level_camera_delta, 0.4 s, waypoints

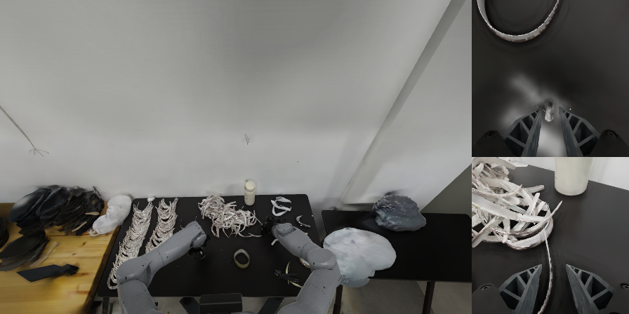R 141 1255 665, -41 68 61, 84 1 55, 26. L -222 1255 504, -5 100 7, 77 -1 64, 19. Camera 1277, -1 71 71, 100 2 0

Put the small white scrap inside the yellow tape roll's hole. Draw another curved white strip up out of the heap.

R496510502500499500474 L500510498500500500481
